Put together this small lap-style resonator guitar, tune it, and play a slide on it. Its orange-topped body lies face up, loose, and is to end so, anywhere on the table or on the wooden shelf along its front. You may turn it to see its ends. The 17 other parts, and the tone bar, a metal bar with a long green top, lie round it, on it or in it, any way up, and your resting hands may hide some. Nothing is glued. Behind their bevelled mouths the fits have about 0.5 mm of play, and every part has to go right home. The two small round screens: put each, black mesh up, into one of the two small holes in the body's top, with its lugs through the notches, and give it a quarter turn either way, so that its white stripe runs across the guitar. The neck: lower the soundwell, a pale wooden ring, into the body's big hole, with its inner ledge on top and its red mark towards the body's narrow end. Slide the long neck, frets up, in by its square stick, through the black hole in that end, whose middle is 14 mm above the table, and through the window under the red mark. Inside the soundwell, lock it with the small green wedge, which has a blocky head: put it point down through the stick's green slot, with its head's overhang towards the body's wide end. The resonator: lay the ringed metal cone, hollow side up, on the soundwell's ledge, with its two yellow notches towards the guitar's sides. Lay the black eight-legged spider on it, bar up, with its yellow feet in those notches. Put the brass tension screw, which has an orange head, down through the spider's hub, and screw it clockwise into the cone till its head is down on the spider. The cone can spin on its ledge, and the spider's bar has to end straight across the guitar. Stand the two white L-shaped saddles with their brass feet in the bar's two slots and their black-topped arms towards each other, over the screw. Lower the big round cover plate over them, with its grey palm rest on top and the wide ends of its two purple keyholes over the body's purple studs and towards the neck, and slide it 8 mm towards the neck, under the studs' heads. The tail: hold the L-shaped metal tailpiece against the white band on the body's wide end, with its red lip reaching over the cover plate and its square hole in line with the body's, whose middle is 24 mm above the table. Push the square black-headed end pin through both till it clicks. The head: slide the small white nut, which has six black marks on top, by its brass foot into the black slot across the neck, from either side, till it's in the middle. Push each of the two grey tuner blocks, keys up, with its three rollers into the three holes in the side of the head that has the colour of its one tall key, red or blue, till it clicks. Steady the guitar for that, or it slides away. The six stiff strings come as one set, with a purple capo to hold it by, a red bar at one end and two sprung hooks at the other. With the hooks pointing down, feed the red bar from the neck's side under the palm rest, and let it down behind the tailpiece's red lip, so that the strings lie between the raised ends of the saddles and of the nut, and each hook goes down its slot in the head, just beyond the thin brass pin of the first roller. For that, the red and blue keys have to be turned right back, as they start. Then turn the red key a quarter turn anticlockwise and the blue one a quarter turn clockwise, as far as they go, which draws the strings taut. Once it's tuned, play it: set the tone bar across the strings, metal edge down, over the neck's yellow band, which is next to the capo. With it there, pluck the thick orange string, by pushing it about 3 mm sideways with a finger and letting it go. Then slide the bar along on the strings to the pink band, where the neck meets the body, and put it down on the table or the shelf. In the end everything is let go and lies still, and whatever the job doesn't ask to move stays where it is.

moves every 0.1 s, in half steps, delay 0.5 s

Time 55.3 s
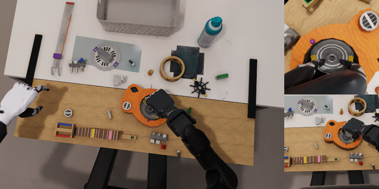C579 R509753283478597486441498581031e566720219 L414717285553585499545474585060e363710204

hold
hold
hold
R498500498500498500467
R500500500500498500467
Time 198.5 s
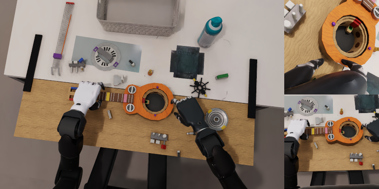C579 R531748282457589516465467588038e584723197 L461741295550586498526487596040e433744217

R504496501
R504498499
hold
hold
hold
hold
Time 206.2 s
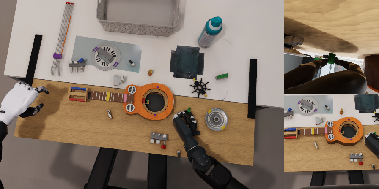C579 R547755280545551573411517543013e592714195 L414717285552585498546474585041e372721207

R504502497
R504502497
hold
hold
hold
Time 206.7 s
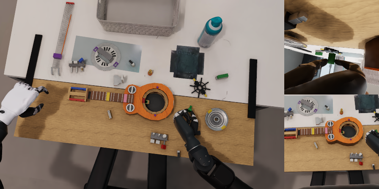C579 R547749281545550574411516543013e594711196 L414717285552585498546474585041e372721207

hold
R498478500497504506492
R494456501494510515492
R489446508493514523492
R485450510489516528492
R481458511488516530492
R476460513490516532492e492488531
R468468514490516532492e484494534
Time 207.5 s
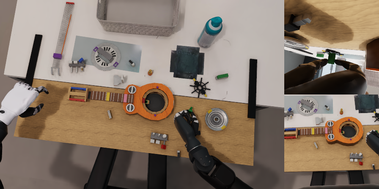C579 R547748280546554571412516545013e594710196 L414717285553585498546474585041e372721207

R464470517490516532492
R458476516490516532492
R458480516490518532492
R455486514488518534492
R456488516486518534492
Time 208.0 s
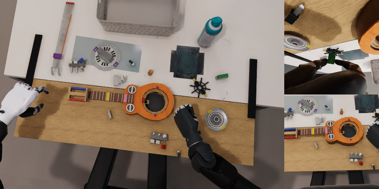C579 R545740281540573555418501558013e594708201 L414717285553585498546474585041e372721207

R458492516486518534492
R458492516488518534492
R459494513488518534492
R457496514486518534492
R457496514486518534492
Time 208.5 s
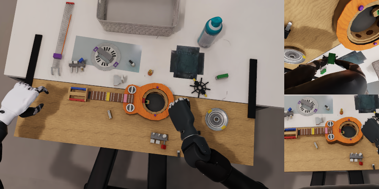C579 R536737283526588540430489570013e587711207 L414717285553585498546474585041e372721207

R457496514486516534492e447538513
R457496514487516536492e443542512
R455500510485518536492
R457504508482518535492
R457500510484518534492
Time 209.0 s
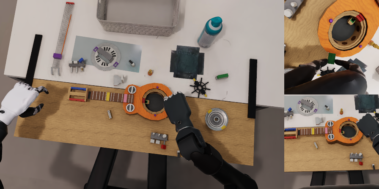C579 R528736285506597525447482582013e579716213 L414717285553585498546474585041e372721207

R459500511484518534492e432536507
R457500512484518534492e424538504
R453504508486518534492
R458508505486516530492
R471506506489512524492
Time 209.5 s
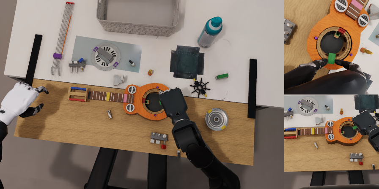C579 R519735288481597513465481592013e568722216 L414717285553585498546474585041e372721207

R482510504492508515492e451522494
R486512502495506511492e450526490
R484518500495506511492
R486520498493504509492
R492518501495506507492
